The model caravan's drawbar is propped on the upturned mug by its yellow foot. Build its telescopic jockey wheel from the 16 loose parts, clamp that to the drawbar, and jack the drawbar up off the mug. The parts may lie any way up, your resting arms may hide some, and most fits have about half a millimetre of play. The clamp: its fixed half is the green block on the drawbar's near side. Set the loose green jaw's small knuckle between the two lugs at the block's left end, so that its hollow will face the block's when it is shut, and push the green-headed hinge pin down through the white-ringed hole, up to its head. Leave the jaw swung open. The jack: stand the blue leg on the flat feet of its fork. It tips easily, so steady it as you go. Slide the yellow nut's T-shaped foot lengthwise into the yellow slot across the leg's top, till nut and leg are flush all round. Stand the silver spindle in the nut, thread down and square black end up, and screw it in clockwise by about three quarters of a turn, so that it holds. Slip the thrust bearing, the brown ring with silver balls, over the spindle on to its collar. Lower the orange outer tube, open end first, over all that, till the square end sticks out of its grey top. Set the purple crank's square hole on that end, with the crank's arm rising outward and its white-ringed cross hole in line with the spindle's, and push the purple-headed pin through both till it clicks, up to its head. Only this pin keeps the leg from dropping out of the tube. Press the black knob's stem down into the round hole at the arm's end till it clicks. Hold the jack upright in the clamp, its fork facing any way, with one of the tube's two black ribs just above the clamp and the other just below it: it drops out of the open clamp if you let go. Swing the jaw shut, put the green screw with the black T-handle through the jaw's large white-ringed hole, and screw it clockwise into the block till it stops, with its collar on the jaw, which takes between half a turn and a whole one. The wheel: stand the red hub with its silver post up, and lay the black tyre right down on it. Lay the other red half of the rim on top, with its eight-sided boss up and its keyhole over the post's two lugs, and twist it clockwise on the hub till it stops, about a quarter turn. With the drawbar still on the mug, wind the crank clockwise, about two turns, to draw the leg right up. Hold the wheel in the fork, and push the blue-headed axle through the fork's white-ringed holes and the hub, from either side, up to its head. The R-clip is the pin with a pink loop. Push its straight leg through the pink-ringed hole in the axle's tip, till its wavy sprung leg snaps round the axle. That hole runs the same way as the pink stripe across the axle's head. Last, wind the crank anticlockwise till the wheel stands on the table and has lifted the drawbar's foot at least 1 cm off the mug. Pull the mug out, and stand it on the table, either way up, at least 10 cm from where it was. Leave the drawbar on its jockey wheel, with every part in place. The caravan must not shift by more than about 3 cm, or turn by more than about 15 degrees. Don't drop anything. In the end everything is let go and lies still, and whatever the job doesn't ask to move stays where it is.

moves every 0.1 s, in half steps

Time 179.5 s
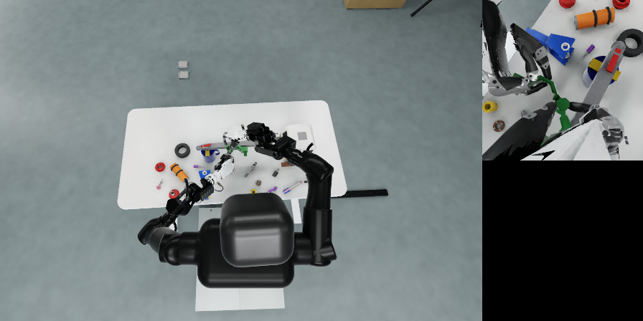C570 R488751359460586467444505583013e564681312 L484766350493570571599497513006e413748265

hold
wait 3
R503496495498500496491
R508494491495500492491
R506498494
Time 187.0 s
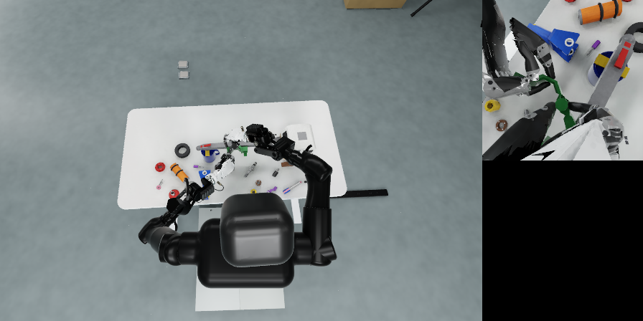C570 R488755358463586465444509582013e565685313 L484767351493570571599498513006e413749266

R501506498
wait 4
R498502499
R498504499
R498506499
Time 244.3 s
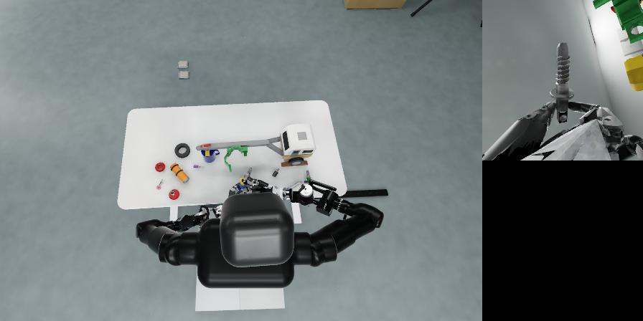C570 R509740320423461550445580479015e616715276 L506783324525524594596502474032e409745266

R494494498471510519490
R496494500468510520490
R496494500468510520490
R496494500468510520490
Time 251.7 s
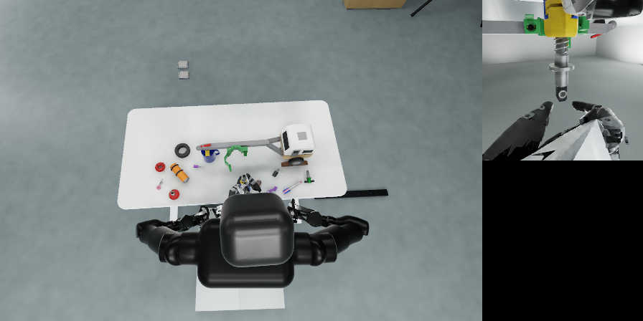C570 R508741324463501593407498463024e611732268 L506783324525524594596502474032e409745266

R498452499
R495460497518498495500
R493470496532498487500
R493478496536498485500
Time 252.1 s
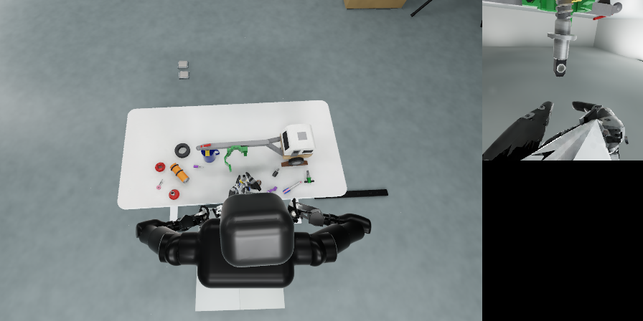C570 R506733323461489592408509462024e611730270 L506783324525524594596502474032e409745266

R492478495535498487500
R492480495535500487500
R490480496535500487500
R489480495535498487500
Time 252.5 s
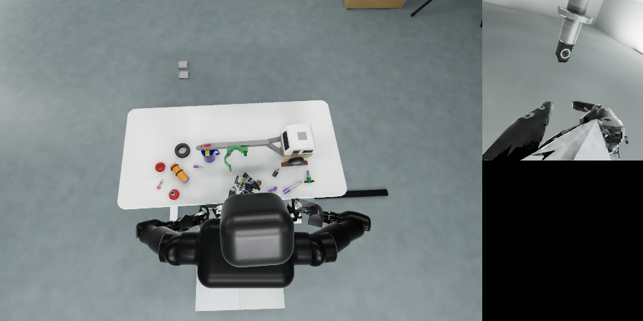C570 R504728321458470586410528466024e611729273 L506783324525524594596502474032e409745266

R488480492535498487500
R488480492535498487500
R488480492534498488500
R488482492534500488500
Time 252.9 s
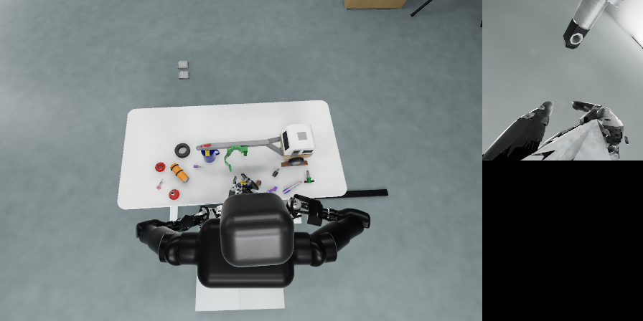C570 R502724319453454575414544474024e611728275 L506783324525524594596502474032e409745266

R488482492536500488500
R489482491536498488500
R489484491534498488500
R488486492534500488500
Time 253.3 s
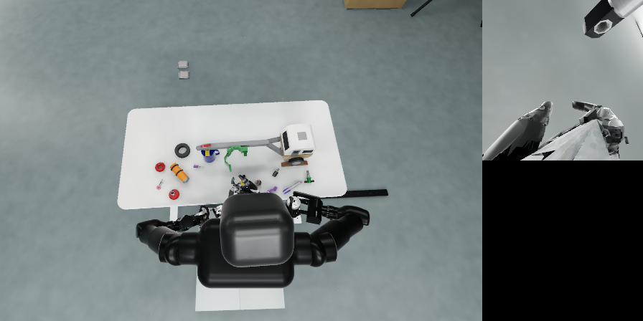C570 R499720316448441561419557486024e610726278 L506783324525524594596502474032e409745266

R488486492536500488500
R488486490535498489500
R488486490535498489500
R488488490535498489500
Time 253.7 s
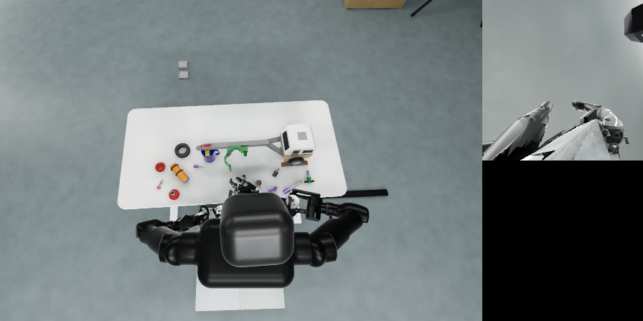C570 R496718313442431543424565501024e609725280 L506783324525524594596502474032e409745266

R488488490535500489500
R488490490535500489500
R488490490537498490500
R488490490537498490500
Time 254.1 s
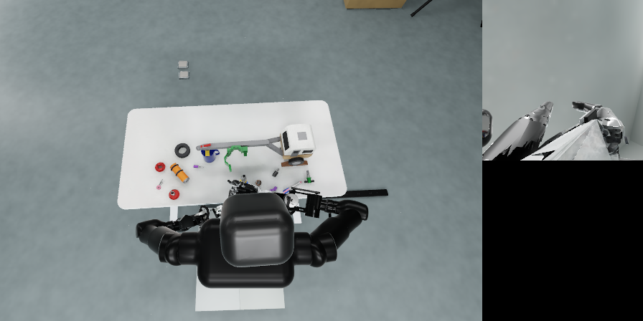C570 R494716310437427526429568517024e608724283 L506783324525524594596502474032e409745266

R488492490536500492500
R488492490536498492500
R488494490536498492500
R489494491536498492500
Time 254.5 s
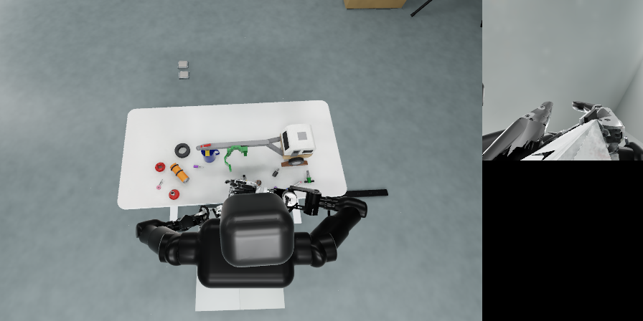C570 R491715307431428504433565536024e607723286 L506783324525524594596502474032e409745266

R489496491536498492500
R489498491536500492500
R489498491538498493500
R490498489538498493500
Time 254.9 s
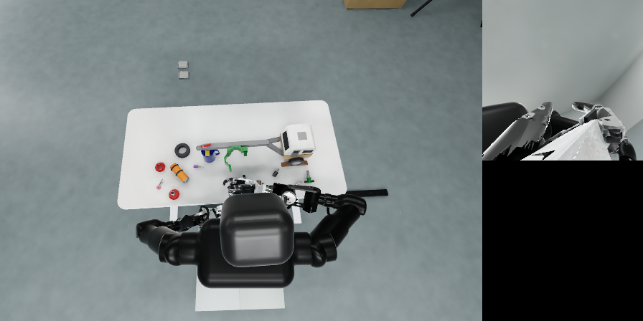C570 R489715304427433484436557552024e606721288 L506783324525524594596502474032e409745266

R491498492537498495500
R491500492535496494500
R491502492537496495500
R492502490537496495500
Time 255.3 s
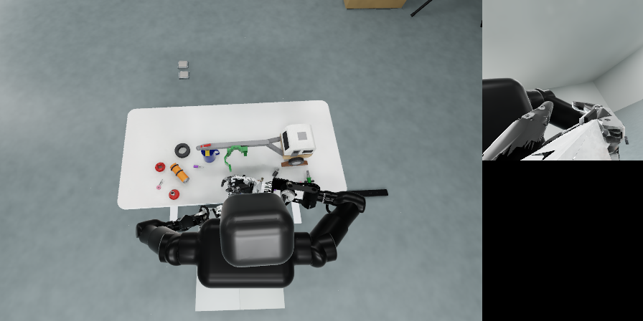C570 R488716302425444466437544564024e605719290 L506783324525524594596502474032e409745266

R492502490537496495500
R493502493537496495500
R493504493537496495500
R494504494538494496500
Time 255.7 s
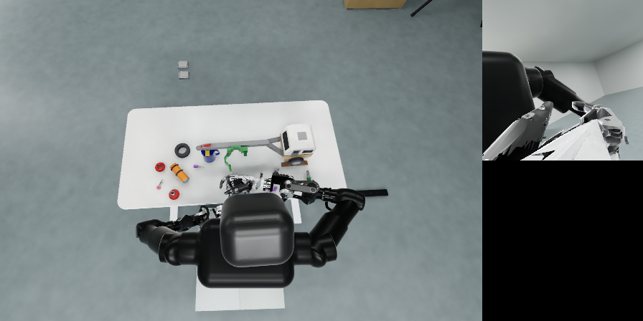C570 R486717300424458450437528572024e604717293 L506783324525524594596502474032e409745266

R494506494537494498500
R496506495535494497500
R497508493535494497500
R498502499521496497500
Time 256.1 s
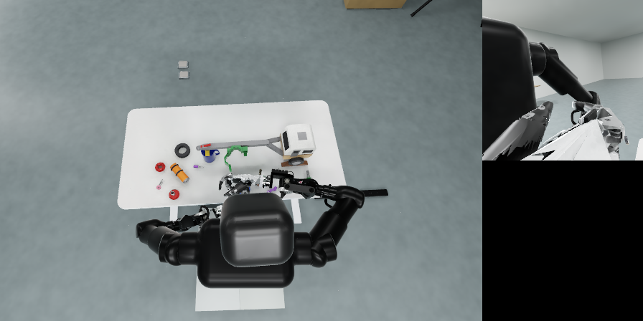C570 R486719299425473439434512575024e603716295 L506783324525524594596502474032e409745266

hold
hold
hold
R499506497517498499500
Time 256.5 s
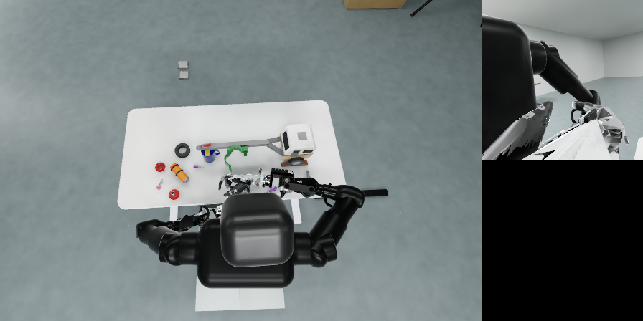C570 R486720299426477437434510574024e602715295 L506783324525524594596502474032e409745266

R499510497532494499500
R499508497535492497500
R499510497535492497500
R499508497537492498500
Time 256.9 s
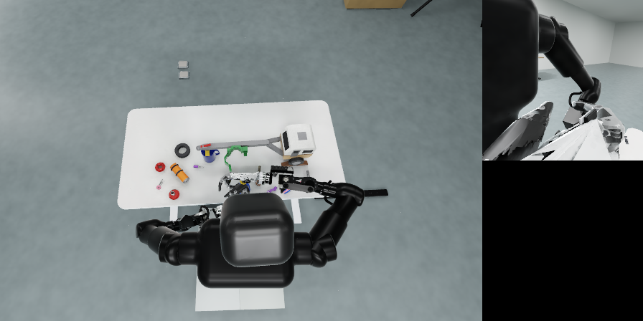C570 R486722298429496430430492571024e601713297 L506783324525524594596502474032e409745266

R501510498535492497500
R503510499535490497500
R503510499536490499500
R503512499536490499500
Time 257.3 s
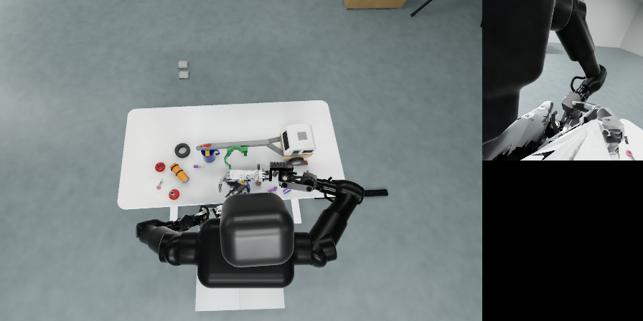C570 R487725298434517427425476562024e600710299 L506783324525524594596502474032e409745266

R504512500535490497500
R505510503535490497500
R505510503535490497500
R507512504535490497500
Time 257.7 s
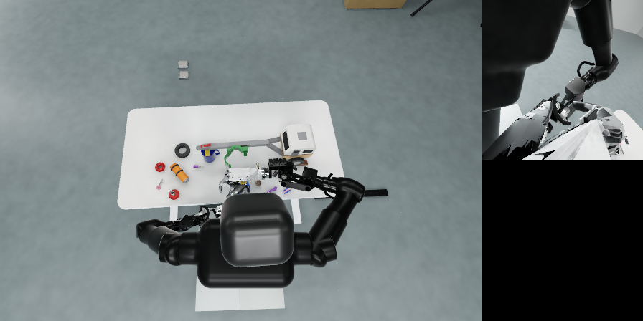C570 R488728299440537429420464548024e599707300 L506783324525524594596502474032e409745266

R507512504536488499500
R507512507536488499500
R507512507535488497500
R508510505535488497500
